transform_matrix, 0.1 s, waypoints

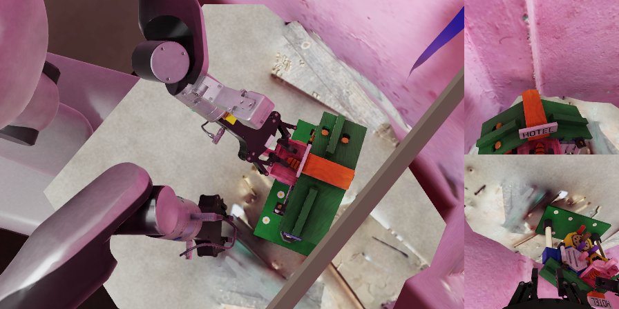R 423 -130 264, 37 10 -92, -26 97 1, 25. L 479 12 233, 82 -20 -53, -25 -97 -2, 18. Camera 459 -202 1343, -5 17 -98, 96 29 0
right matrix: -0.894 -0.256 0.368 0.423 -0.234 0.967 0.102 -0.130 -0.382 0.005 -0.924 0.264; gripper: 0.025
left matrix: 0.510 -0.252 0.822 0.479 -0.154 -0.967 -0.201 0.012 0.846 -0.024 -0.532 0.233; gripper: 0.018

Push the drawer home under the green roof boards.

right matrix: -0.896 -0.257 0.363 0.423 -0.236 0.966 0.102 -0.130 -0.377 0.006 -0.926 0.264; gripper: 0.026
left matrix: 0.487 -0.255 0.835 0.436 -0.147 -0.967 -0.209 0.016 0.861 -0.021 -0.509 0.225; gripper: 0.000
